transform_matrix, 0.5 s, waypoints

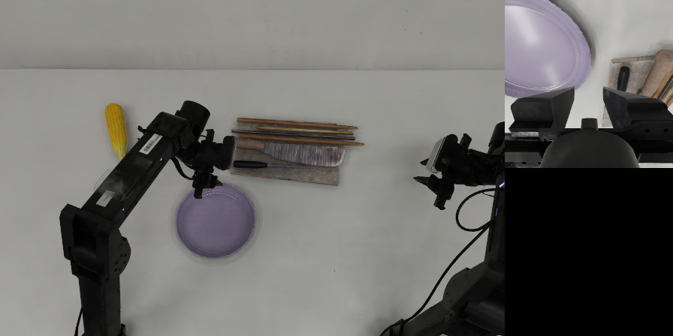R 371 -383 153, 40 43 -81, -86 48 -17, 37. L 393 79 82, 2 -41 -91, 99 -14 8, 37. Camera -3 -10 892, 46 1 -89, 1 -100 -1
right matrix: -0.317 -0.858 0.404 0.371 -0.764 0.483 0.428 -0.383 -0.563 -0.173 -0.808 0.153; gripper: 0.037
left matrix: 0.163 0.986 0.021 0.393 0.903 -0.141 -0.406 0.079 -0.397 0.085 -0.914 0.082; gripper: 0.037

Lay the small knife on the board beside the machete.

right matrix: -0.311 -0.860 0.404 0.371 -0.766 0.478 0.429 -0.382 -0.563 -0.176 -0.808 0.154; gripper: 0.038
left matrix: 0.168 0.985 0.031 0.348 0.900 -0.141 -0.413 0.114 -0.402 0.097 -0.910 0.117; gripper: 0.039
